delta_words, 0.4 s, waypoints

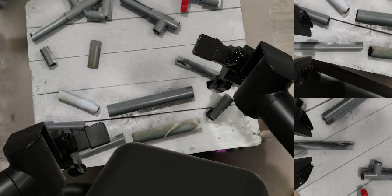R 181 1240 300, -22 96 18, 39 -9 92, 42. L -180 1242 86, 13 99 4, 34 0 -94, 42. Camera 1308, 0 98 18, 100 0 0

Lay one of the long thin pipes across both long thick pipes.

R away 1 tipaway 0 open 1 L right 1 down 49 away 2 ccw 1 close 1
